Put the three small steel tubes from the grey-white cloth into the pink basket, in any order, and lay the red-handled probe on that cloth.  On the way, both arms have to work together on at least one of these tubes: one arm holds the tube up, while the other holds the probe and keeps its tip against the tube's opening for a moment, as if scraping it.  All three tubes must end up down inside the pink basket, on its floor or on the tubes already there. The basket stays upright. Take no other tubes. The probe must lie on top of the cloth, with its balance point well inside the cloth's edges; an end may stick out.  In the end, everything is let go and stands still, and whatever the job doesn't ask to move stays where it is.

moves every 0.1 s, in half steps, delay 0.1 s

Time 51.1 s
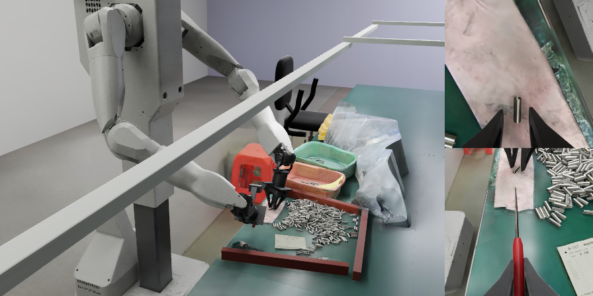C520 R531697606530562573593499462010e420621596 L552715657479596483438500578025e520605748 E500551

L497506499
L497508499
L500500500
hold
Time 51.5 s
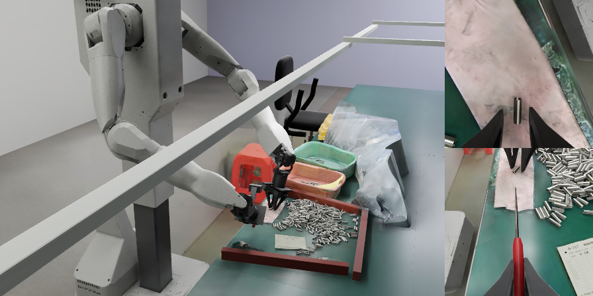C520 R531697606530562573593499462010e420621596 L552715657479596484438500578025e519605747 E500551

hold
hold
L503502503500500500476
L501500502500500500476
L495498504503500501489
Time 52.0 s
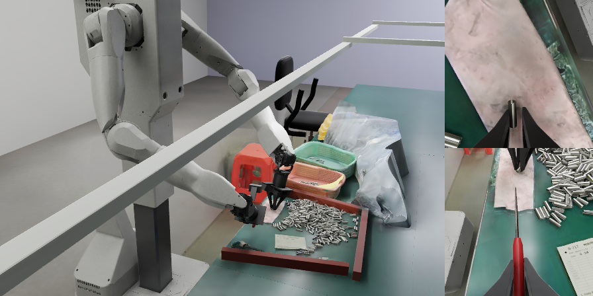C520 R531697606530562573593499462010e420621596 L552715656480596482438501578009e520605747 E500551

L497500503503500501495
L498496505501500502495
L497490503501500502495
L499490503
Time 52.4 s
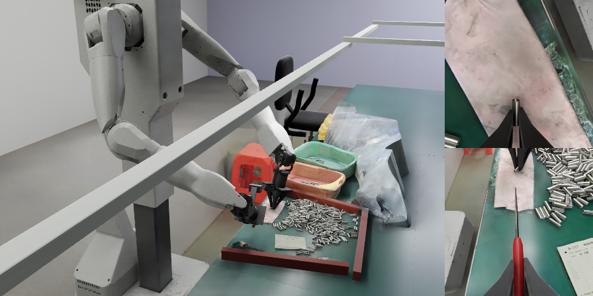C520 R531697606530562573593499462010e420621596 L552715656479596483438500579006e520605747 E500551

L503494503
L506498504
L504498505
L503498503
